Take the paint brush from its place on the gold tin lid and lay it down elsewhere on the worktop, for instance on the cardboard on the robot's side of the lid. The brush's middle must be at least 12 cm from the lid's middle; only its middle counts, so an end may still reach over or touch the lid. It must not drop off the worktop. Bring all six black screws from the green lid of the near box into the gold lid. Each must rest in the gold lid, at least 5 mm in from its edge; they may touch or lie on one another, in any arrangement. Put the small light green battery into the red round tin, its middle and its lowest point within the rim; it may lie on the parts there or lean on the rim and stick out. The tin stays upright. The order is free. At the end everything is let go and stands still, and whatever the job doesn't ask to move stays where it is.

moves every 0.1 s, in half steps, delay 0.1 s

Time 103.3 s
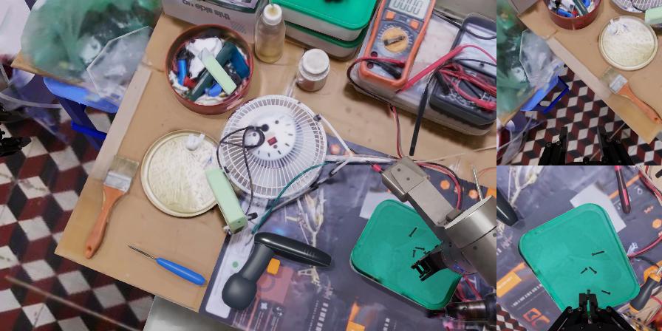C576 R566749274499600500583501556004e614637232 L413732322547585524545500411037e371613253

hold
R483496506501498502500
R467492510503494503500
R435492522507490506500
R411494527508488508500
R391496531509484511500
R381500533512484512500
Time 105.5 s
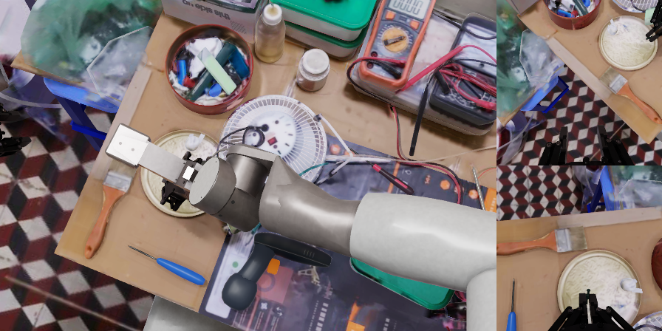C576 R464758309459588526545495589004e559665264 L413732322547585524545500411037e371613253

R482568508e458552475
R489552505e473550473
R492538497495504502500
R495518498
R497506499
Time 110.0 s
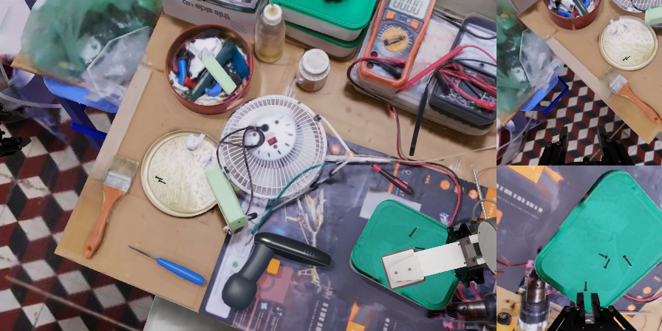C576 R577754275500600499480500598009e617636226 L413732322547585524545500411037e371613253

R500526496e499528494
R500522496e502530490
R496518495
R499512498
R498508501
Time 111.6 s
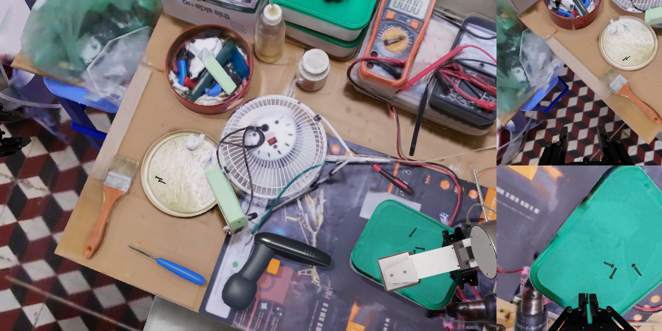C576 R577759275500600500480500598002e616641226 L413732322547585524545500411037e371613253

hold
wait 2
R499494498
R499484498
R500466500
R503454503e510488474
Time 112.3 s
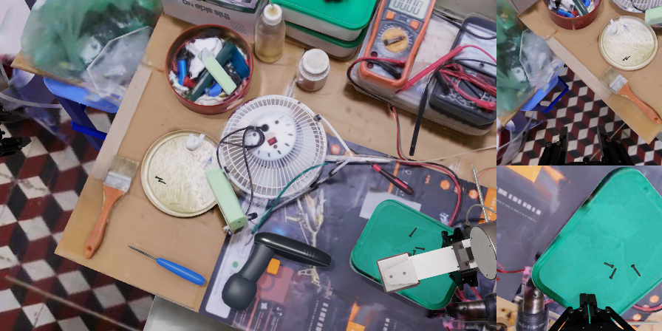C576 R576756274500600499479501598002e617640225 L413732322547585524545500411037e371613253

R502454505e510490474
R501458506
R500476504
R501490506
R501496502
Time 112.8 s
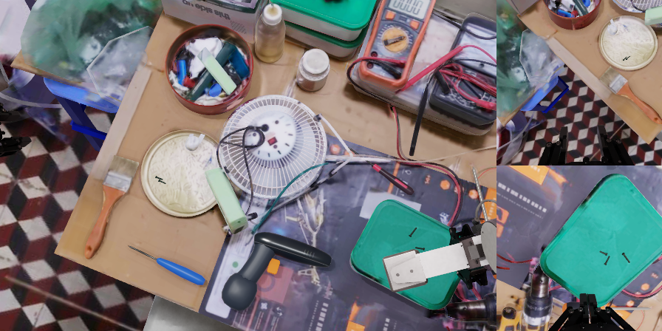C576 R576749274500600499479501598002e618637222 L413732322547585524545500411037e371613253

R501496502
hold
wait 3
R484498507501500502500
R466494513502500504500
R428494521504502509500
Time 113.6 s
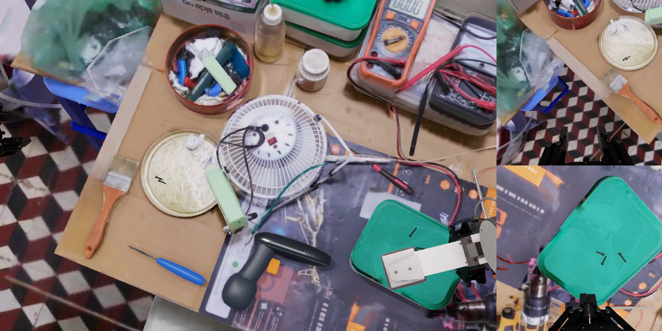C576 R574747276499600500480500598002e617638224 L413732322547585524545500411037e371613253

R401496529506502513500
R379500534507500515500
R372504537508502514500
R368506537507502516500e461554555
R367506535507502516500e457560550
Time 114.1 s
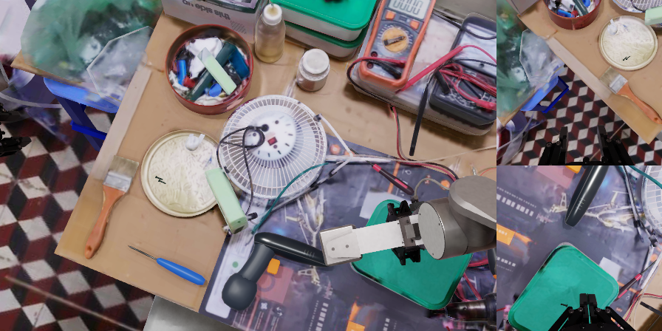C576 R545747285488599508484490598002e610645236 L413732322547585524545500411037e371613253

R367506535507504516500
R366506533506502517500
R368506537506502517500
R368506537507502515500
R367504535507504515500
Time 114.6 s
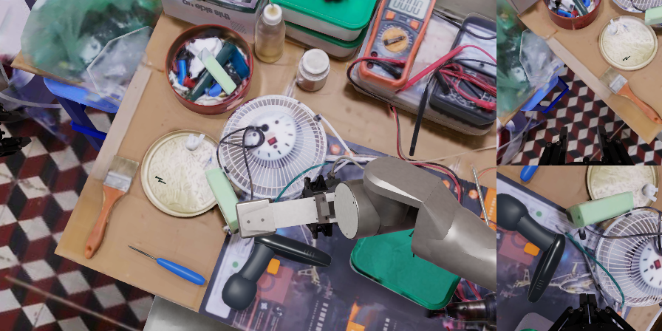C576 R513747296475596516490481598002e596658248 L413732322547585524545500411037e371613253

R367504535507504516500e421562529
R368506537507504516500e417562524
R366506533506504517500
R369516535506502517500
R374528537507502516500
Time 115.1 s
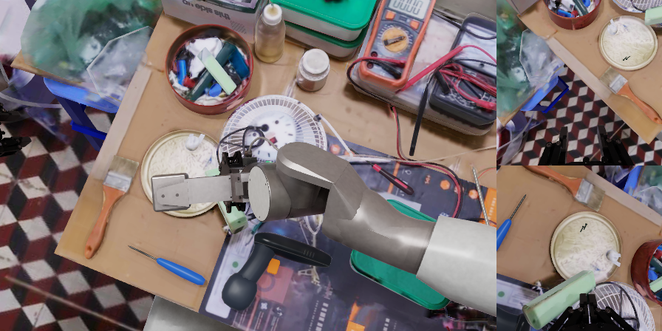C576 R480748307462590524496473596002e575671255 L413732322547585524545500411037e371613253

R403556532506504513500
R426576524502504510500
R459582516
R477576508e444532481
R489556505e461526482
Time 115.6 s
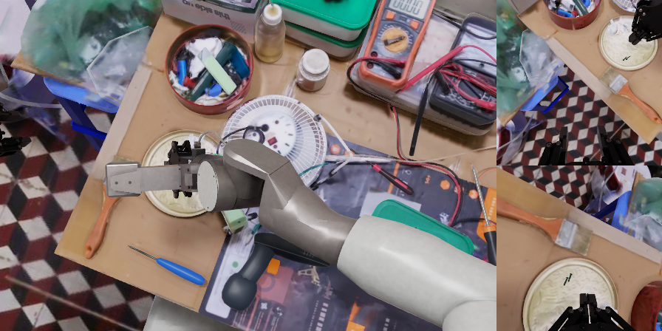C576 R464764315457586528500469595002e557679255 L413732322547585524545500411037e371613253

R490542498
R493520499
R497506499
R495502498
R495502498
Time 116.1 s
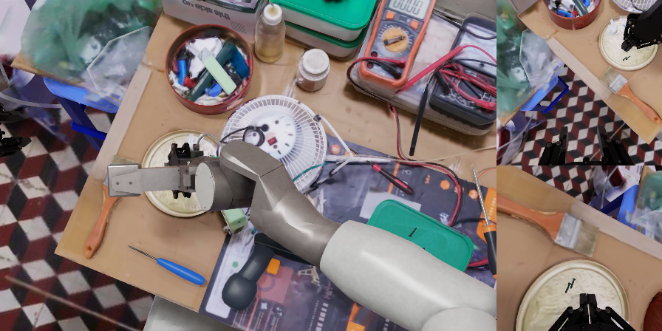C576 R463769315457586527501470595002e552682253 L413732322547585524545500411037e371613253

R497500497
R497500497
hold
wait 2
R500500500500500500508
R500498500500500500508
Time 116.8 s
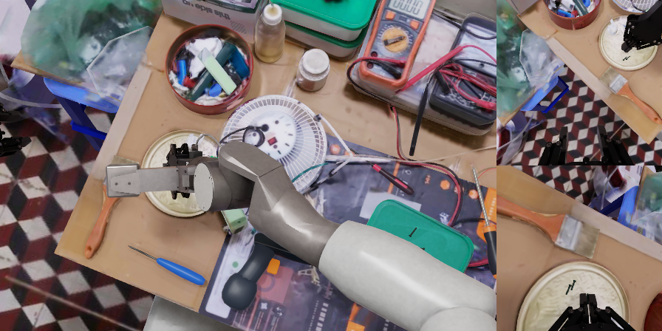C576 R463769315457586527500470595006e554682253 L413732322547585524545500411037e371613253

R503482497500500500506
R506468493
R517438490496512502500
R528418483494524501500
R550414475489538500500
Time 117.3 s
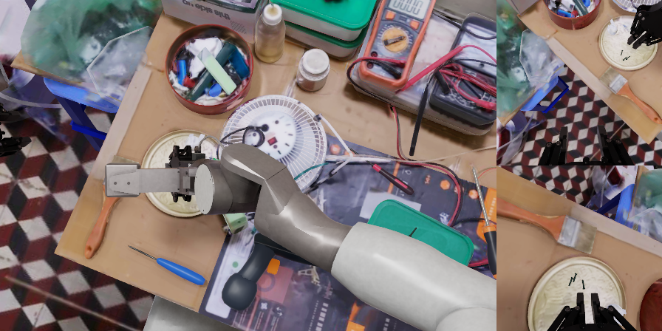C576 R466759312460587528509473596009e560682252 L413732322547585524545500411037e371613253

R575420467485548500500
R596450459480552500500
R604476458481552502500
R610494457480554500500
R618496460481554497500
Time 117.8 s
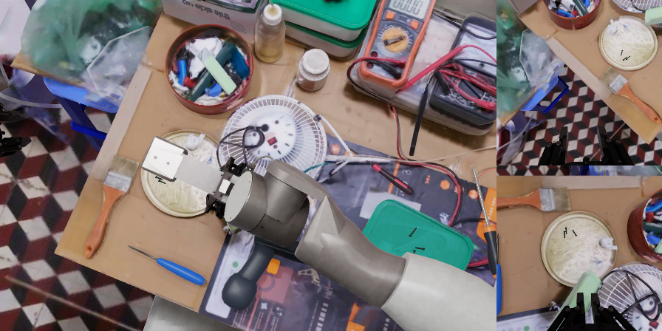C576 R488749302473592529550488586009e575685243 L413732322547585524545500411037e371613253

R639494458480562494500e585468475
R662496450475570494500e583488445
R672496443473574493500e578500426
R672496439473576493500e579496421
R661496439473572494500e578478430
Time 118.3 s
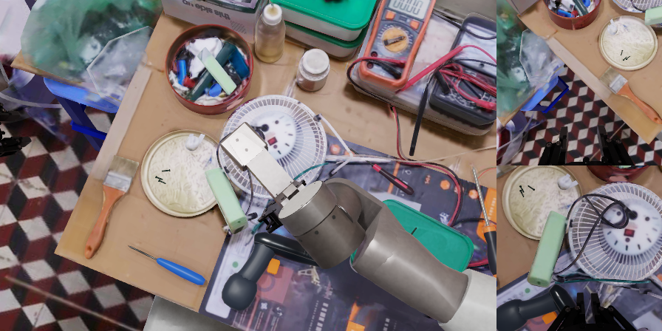C576 R520748291490597521588499547009e592680233 L413732322547585524545500411037e371613253

R647496447476564495500e576462444
R630496462481556497500
R619494467483554497500
R607500470485548496500
R594504471488542497500e545448473
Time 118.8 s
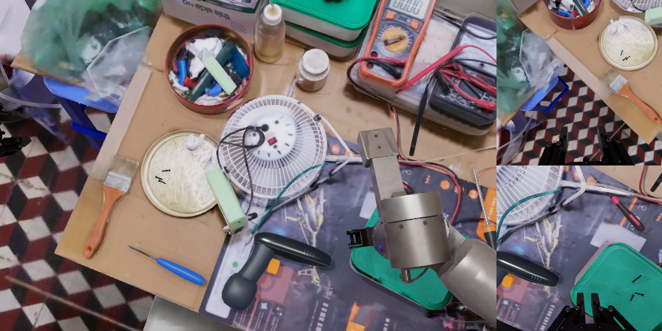C576 R549747281498600507600501503009e605673222 L413732322547585524545500411037e371613253

R577512477488536499500e538450483
R572512485491528495500
R546514490495516498500
R532514492
R515508495e511480500
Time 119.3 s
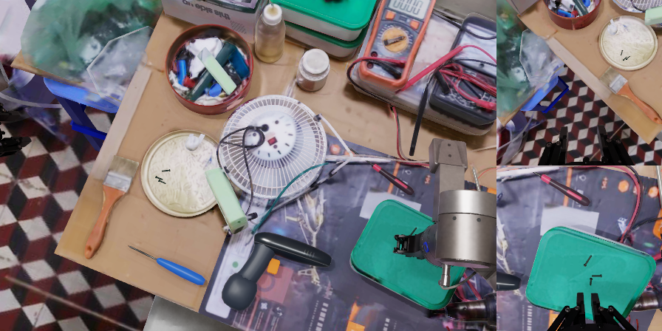C576 R563751277500600500599500483009e611667218 L413732322547585524545500411037e371613253

R505502498e507482506
R503496503
R502496504
hold
hold
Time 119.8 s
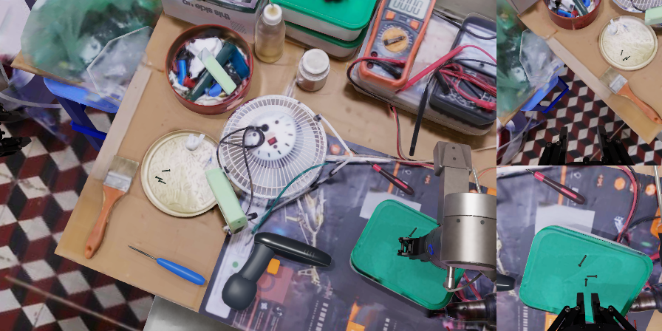C576 R564752277500600500598500482009e612665218 L413732322547585524545500411037e371613253

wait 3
R498512501
R498524501
R498528496
R498528496
R498522496e500494511
R498518496e501490513
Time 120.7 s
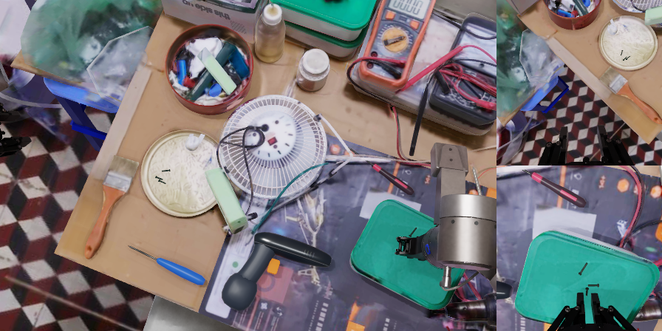C576 R563757276500600500598500482009e611666218 L413732322547585524545500411037e371613253

R503510503
R502508504
R499506503
R500504500
hold
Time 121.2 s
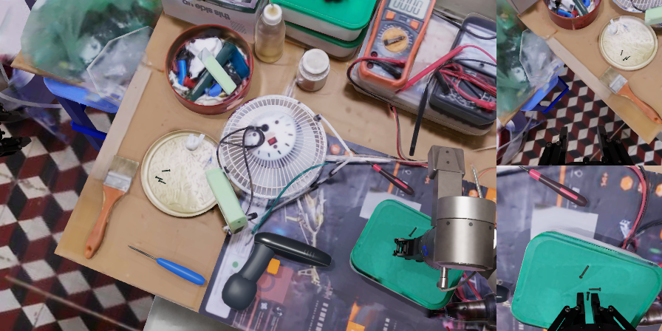C576 R563758277500600500598500483009e611665220 L413732322547585524545500411037e371613253

hold
R499504498500500500495
R499504498500500500495
R501504497500500500495
R500504500
R499504498
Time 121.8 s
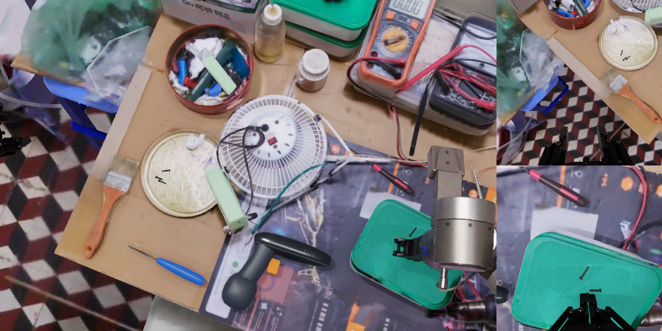C576 R563759277500600500599500483002e611665220 L413732322547585524545500411037e371613253

R499504498e501494506
R501494497500500500505e505488506
R501486497
R501466502
R501452506
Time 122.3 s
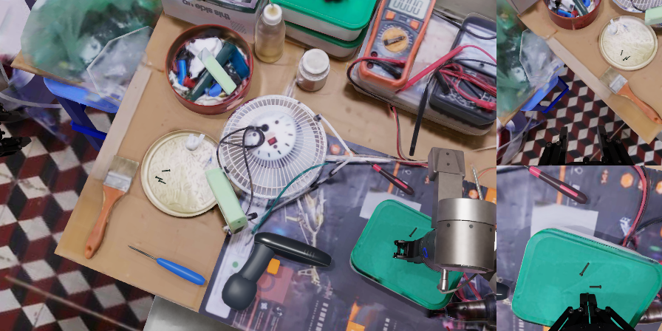C576 R563755276500600499598500482002e612662220 L413732322547585524545500411037e371613253

R501452508
R501456506
R501474506e507480506
R501488508e504484509
R503496503
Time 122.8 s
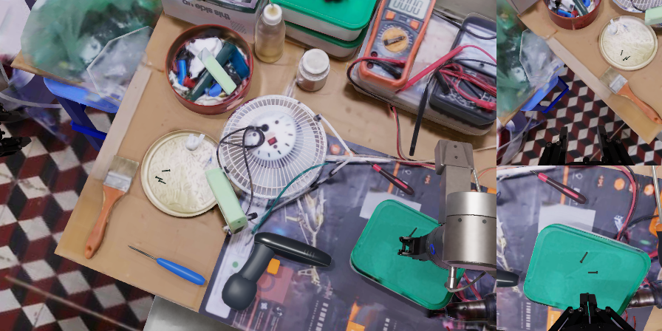C576 R563749276500600500599500483002e614659220 L413732322547585524545500411037e371613253

R502496504
R499498503
R499498503
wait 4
R483496506503494501500
R468492512504488500500
R433492521508476503500
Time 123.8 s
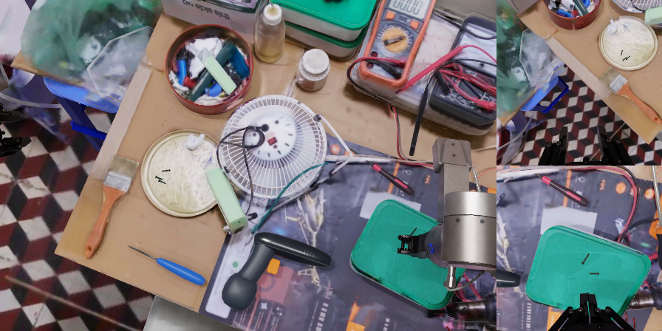C576 R560748278500600502599501486002e612659223 L413732322547585524545500411037e371613253

R409492527511466506500
R386496529514458507500
R379500532516456506500e456516568
R369504530514454507500e449518571
R378502535516454506500
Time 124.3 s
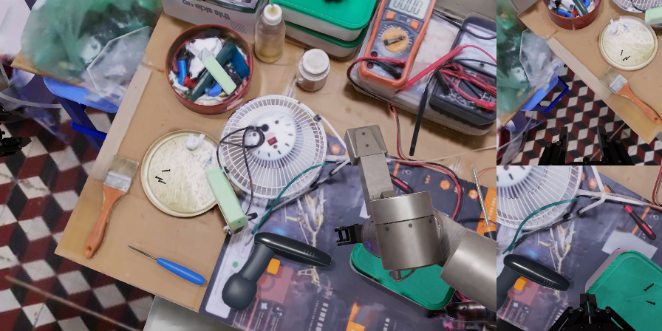C576 R529747288491598516596505527002e602665237 L413732322547585524545500411037e371613253

R376502536514456507500
R376504531514456507500
R374504532516456506500
R376506531515456504500
R376506531513456505500
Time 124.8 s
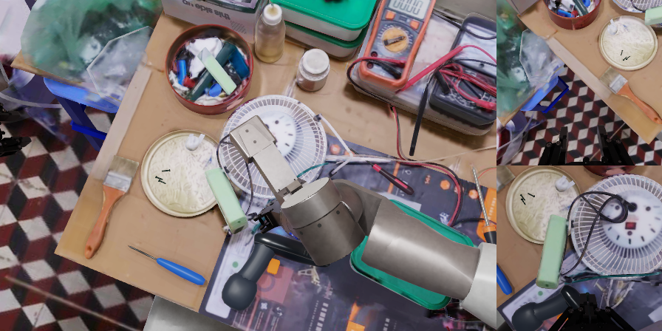C576 R497748297477594523577504564002e584667252 L413732322547585524545500411037e371613253

R378504535516456506500
R383516537518456505500
R387530537515456504500
R419556534512464503500
R445574533512474501500e431520507
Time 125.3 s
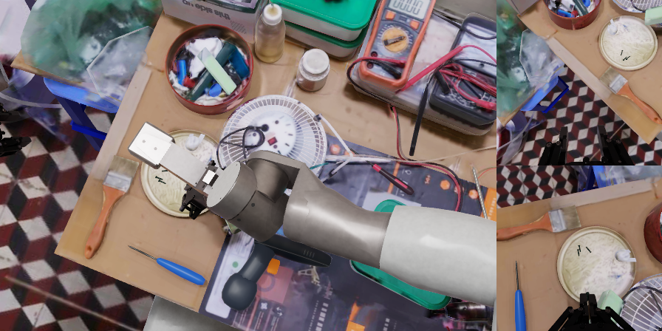C576 R470755306462589525548496588002e566668261 L413732322547585524545500411037e371613253

R475580522505488498500e448538491
R482574508
R491554504
R495538502
R497520499
